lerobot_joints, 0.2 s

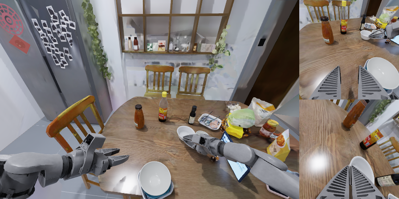R joints -66 -55 -13 -115 -5 -15 22, 546 -193 57, 70 43 -58, 72 -36 59, 4. L joints 103 58 -32 -150 -66 46 1, 379 156 156, 57 -48 -66, -58 -81 9, 54. Base. Camera 50 27 671, 84 0 -54, 0 -100 0
{"right_j1.pos": -65.7, "right_j2.pos": -55.3, "right_j3.pos": -12.6, "right_j4.pos": -115.0, "right_j5.pos": -4.7, "right_j6.pos": -14.6, "right_j7.pos": 21.8, "right_grip.pos": 3, "left_j1.pos": 102.6, "left_j2.pos": 57.8, "left_j3.pos": -32.5, "left_j4.pos": -149.6, "left_j5.pos": -65.8, "left_j6.pos": 46.3, "left_j7.pos": 1.4, "left_grip.pos": 45, "forward.pos": 0.0, "left.pos": 0.0, "turn_left.pos": 0.0}

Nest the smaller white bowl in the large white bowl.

{"right_j1.pos": -65.5, "right_j2.pos": -55.3, "right_j3.pos": -12.8, "right_j4.pos": -115.8, "right_j5.pos": -4.7, "right_j6.pos": -15.8, "right_j7.pos": 22.2, "right_grip.pos": 0, "left_j1.pos": 102.6, "left_j2.pos": 57.8, "left_j3.pos": -32.5, "left_j4.pos": -149.6, "left_j5.pos": -65.8, "left_j6.pos": 46.3, "left_j7.pos": 1.4, "left_grip.pos": 46, "forward.pos": -0.3, "left.pos": -0.1, "turn_left.pos": 0.0}
